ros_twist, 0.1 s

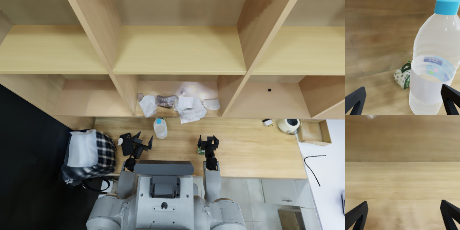R 450 -247 126, 93 0 -37, 0 -100 0, 89. L 433 171 184, 94 -32 -15, -32 -95 2, 89. Camera 76 -32 1280, 42 3 -91, 3 -100 -1

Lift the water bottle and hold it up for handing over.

right_twist: {linear: {x: 0.000, y: 0.000, z: 0.000}, angular: {x: 0.00, y: 0.00, z: 0.00}}
right_gripper: {position: 0.089}
left_twist: {linear: {x: -0.026, y: -0.101, z: 0.081}, angular: {x: -0.07, y: -0.23, z: -0.43}}
left_gripper: {position: 0.089}
